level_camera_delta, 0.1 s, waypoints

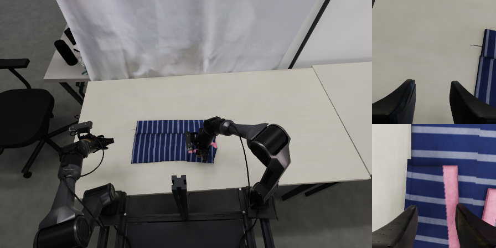R 41 899 386, -22 97 -8, -5 7 100, 38. L -386 766 378, -11 82 56, 98 0 20, 37. Camera 939, -2 86 51, 100 2 0

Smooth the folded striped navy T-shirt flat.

R493490513507500504500 L500500500500500500501
